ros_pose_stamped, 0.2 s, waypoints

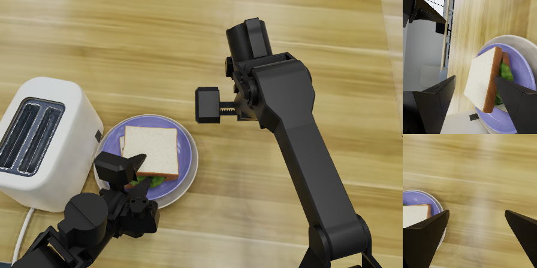R 433 -96 151, 40 7 -92, 14 -99 -2, 86. L 309 83 101, 87 -32 -37, -41 -10 -91, 60. Camera 88 -53 728, 44 5 -89, 11 -99 0
right_pose: {position: {x: 0.4331, y: -0.0957, z: 0.1512}, orientation: {x: -0.976, y: -0.065, z: -0.204, w: 0.025}}
right_gripper: {position: 0.0859}
left_pose: {position: {x: 0.3088, y: 0.0832, z: 0.1005}, orientation: {x: -0.549, y: 0.617, z: -0.496, w: 0.266}}
left_gripper: {position: 0.0597}

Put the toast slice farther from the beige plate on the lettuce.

right_pose: {position: {x: 0.4331, y: -0.0958, z: 0.1512}, orientation: {x: -0.976, y: -0.065, z: -0.205, w: 0.024}}
right_gripper: {position: 0.0860}
left_pose: {position: {x: 0.2850, y: 0.0769, z: 0.1134}, orientation: {x: -0.563, y: 0.611, z: -0.494, w: 0.256}}
left_gripper: {position: 0.0605}
